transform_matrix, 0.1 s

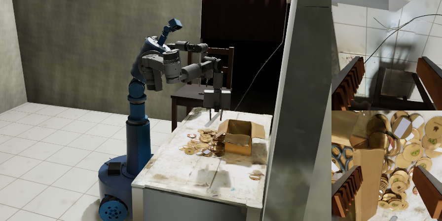R 439 -431 192, 0 0 -100, -99 15 0, 48. L 499 381 148, 0 0 -100, -96 27 0, 47. Base. Head -23 60. Camera 91 -2074 841, 5 94 -34, 100 -5 0
right matrix: -0.146 -0.989 -0.005 0.439 -0.989 0.146 -0.001 -0.431 0.002 0.005 -1.000 0.192; gripper: 0.048
left matrix: -0.266 -0.964 0.001 0.499 -0.964 0.266 0.000 0.381 0.000 -0.001 -1.000 0.148; gripper: 0.047
base: 0.000 0.000 0.000
head: -0.403 1.051

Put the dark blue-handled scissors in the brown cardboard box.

done
